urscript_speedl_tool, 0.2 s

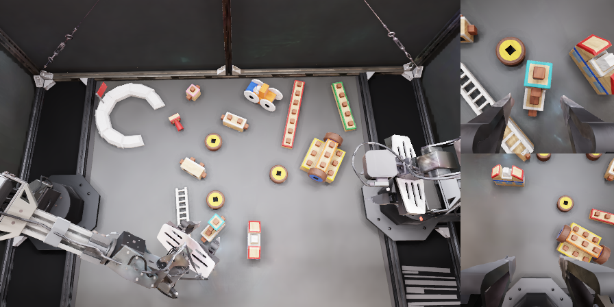R 287 685 153, -44 90 -2, -4 0 100, 51. L -65 845 66, 33 87 37, 81 -6 -59, 55. Camera 925, -1 95 31, 100 1 0

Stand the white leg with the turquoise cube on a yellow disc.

speedl(in_tool([0.000, 0.000, 0.000, 0.00, 0.00, 0.00]), a=5) # right
rq_move(20) # right
speedl(in_tool([-0.008, -0.010, 0.040, 0.01, 0.03, 0.16]), a=5) # left
rq_move(2) # left
